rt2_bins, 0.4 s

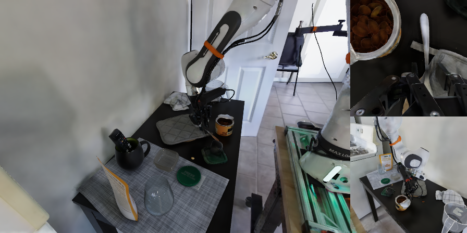R 452 -85 36, -28 13 -95, 42 91 0, 28. Camera 309 569 530, 34 -76 -55, -92 -39 -3

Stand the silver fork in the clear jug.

0 128 128 128 128 128 128 167
